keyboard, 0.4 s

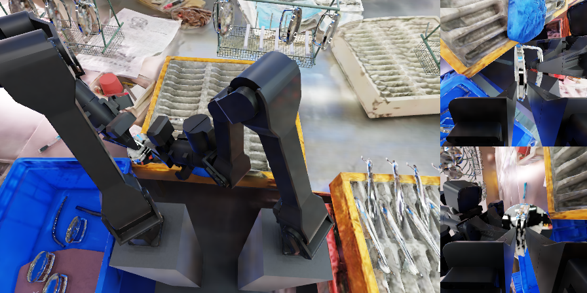R -175 518 333, -89 30 35, 27 95 -14, 10. L -224 517 334, 55 78 -29, 66 -62 -42, 11. Camera 737, 0 84 54, 100 -1 0

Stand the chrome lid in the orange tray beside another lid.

R> x7 L> x7
